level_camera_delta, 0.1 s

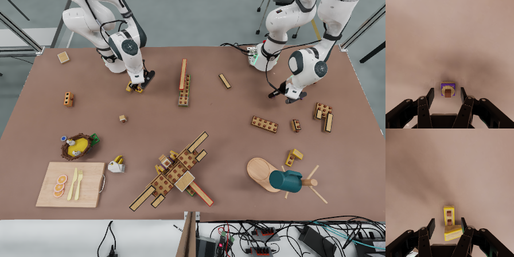R -365 858 612, -23 97 12, -47 0 -88, 60. L 524 915 570, -12 97 23, -89 0 -45, 59. Camera 939, -2 94 34, 100 2 0

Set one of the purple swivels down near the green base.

R500500500500500500499 L499509499500502501501
